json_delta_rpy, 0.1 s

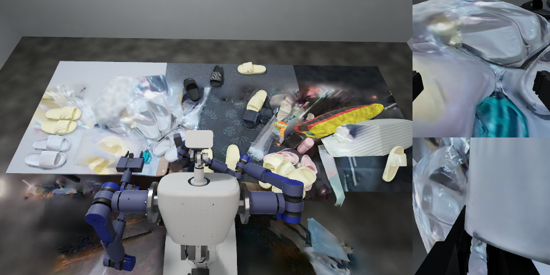R 478 153 137, 71 17 -68, -64 -26 -73, 8. L 383 437 143, 94 1 -35, 0 -100 -2, 82. Camera -183 -27 1412, 48 0 -88, 1 -100 1

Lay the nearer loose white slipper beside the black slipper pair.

{"right": {"position": {"x": 0.6, "y": 0.9, "z": 3.5}, "rotation": {"roll": 0.1, "pitch": -0.2, "yaw": 0.0}, "grip": 0.00}}
